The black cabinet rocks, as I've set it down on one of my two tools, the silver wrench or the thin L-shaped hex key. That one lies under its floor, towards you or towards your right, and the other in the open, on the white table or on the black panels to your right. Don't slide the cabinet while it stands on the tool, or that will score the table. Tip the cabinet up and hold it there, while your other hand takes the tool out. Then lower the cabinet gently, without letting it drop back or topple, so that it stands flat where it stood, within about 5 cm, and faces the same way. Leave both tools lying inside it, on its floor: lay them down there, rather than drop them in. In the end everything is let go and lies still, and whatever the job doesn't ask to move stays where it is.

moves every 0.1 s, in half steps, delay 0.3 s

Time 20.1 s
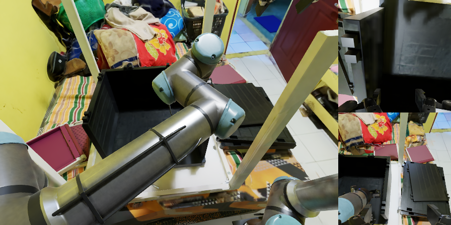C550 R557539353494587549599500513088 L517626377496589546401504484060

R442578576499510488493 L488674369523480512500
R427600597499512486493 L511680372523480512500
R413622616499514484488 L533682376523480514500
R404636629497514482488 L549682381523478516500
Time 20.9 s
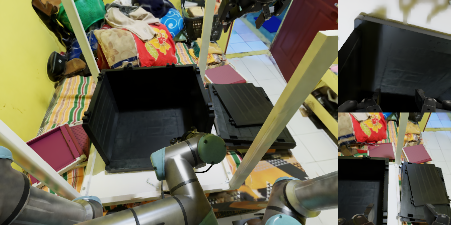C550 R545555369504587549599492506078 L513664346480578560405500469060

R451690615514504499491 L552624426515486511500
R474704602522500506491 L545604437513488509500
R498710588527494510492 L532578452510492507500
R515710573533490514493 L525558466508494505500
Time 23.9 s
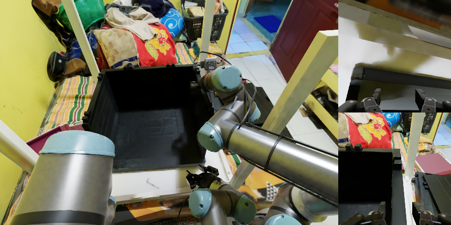C550 R537634402497571570600497508046 L526697326464566566410495456060

R498504500500500500471
R498504500500500500475
R498504498500500500475
R498504498500500500475
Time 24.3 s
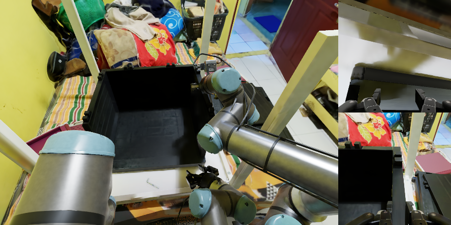C550 R537636402497571570600498507025 L526697326464566566410495456060

R498504498
R498504498
R498504498
R498504498
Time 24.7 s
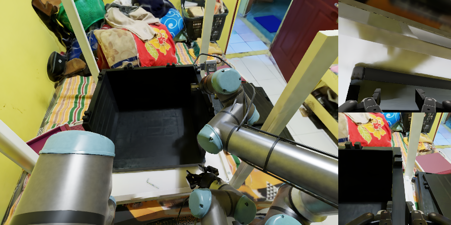C550 R537636402497571571600498507025 L526697326464566566410495456060

R498504498
R498504498
R498504500
R498504500
R498504500
R496500500
R494498500
R490494499498500498490
R488492499
R486488499498500496490
R484484501
R482478501500498494490
R480472501
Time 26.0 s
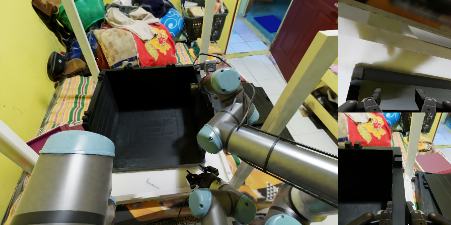C550 R537636402497571570600497507025 L526697326464566566410495456060

R476466502500498494490
R472462502501498492490
R464454501501498490490
R458446501501500488490
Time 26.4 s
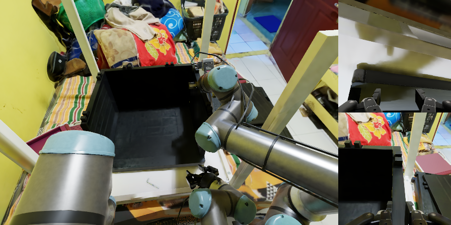C550 R535634402498572570600495507025 L526697326464566566410495456060

R448436502503500486490
R438426501503500482490
R428416503503498480490
R418408502502498478490
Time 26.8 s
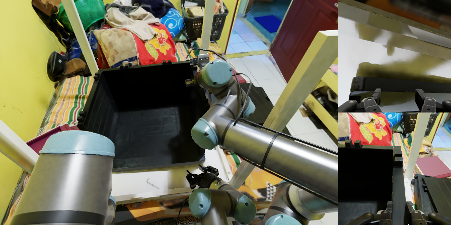C550 R531629402501572570599491508025 L526697326464566566410495456060

R412406502502498478490
R406406501502498476490
R402406501502498476490
R400408501502498476490
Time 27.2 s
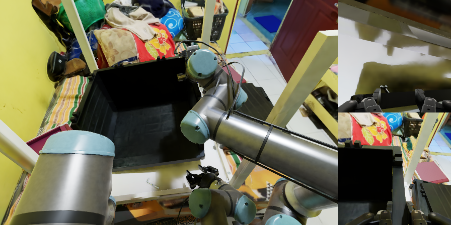C550 R524620402507571570598483508025 L526697326464566566410495456060

R398412501502498476490
R396414498502498476490
R400422499502498476490
R404428497502498478490
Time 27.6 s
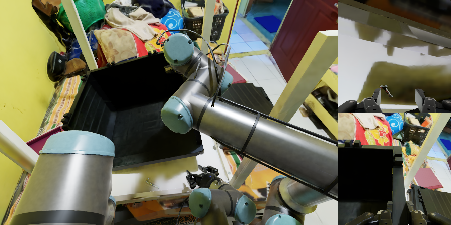C550 R512610402513570571596473509025 L526697326464566566410495456060

R422444498503498482490
R438456497503498486490
R458472499503498492490
R474482498
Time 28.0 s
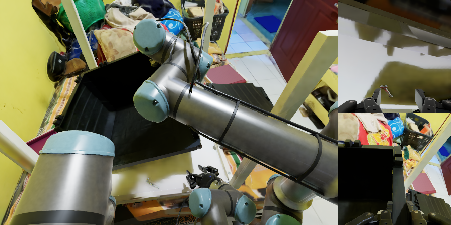C550 R500600402520568571592463509025 L526697326464566566410495456060

R484488499
R492492499
R494494500
R496496500
